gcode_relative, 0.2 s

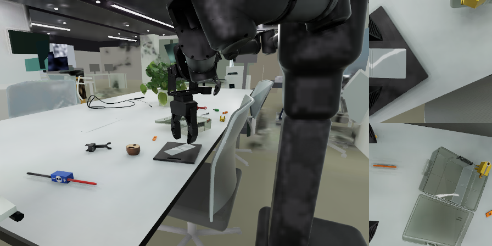R 413 -202 131, 4 45 -89, 100 1 5, 94. L 358 206 38, 0 0 -100, -91 42 0, 62. Camera 89 833 297, 38 -89 -28, -92 -39 -1

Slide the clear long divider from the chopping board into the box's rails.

T2 G91 G1 X0.1 Y-0.5 Z-2.1 A0.0 B0.0 C0.0 S61.3
